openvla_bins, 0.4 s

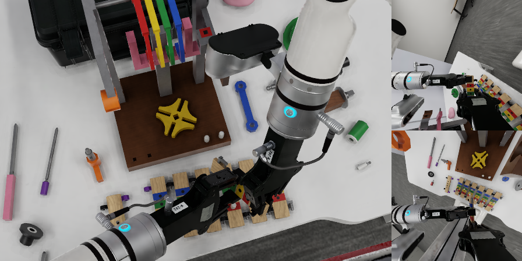R 85 93 681, -16 75 65, 75 -33 57, 9. L 49 76 702, 75 -34 57, -15 75 64, 32. Camera 822, 0 -34 -94

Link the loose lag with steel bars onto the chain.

128 128 128 128 128 128 0 119 132 121 128 128 128 131
